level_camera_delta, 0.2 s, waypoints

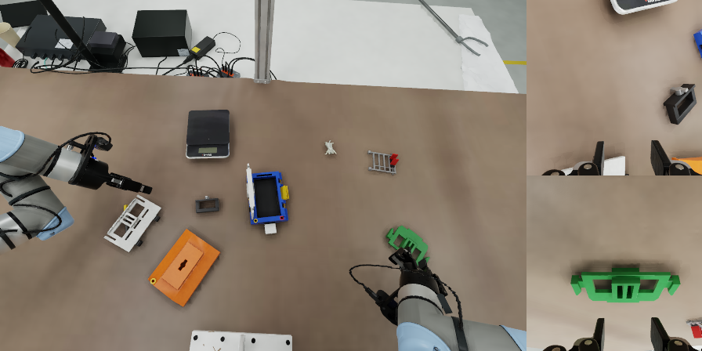R 437 649 43, 51 66 55, -73 0 68, 44. L -335 650 233, 60 80 0, 75 -57 -35, 44. Camera 725, 3 92 40, 100 -3 0

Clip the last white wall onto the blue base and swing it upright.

R500500500500500500499 L484498494522536501501
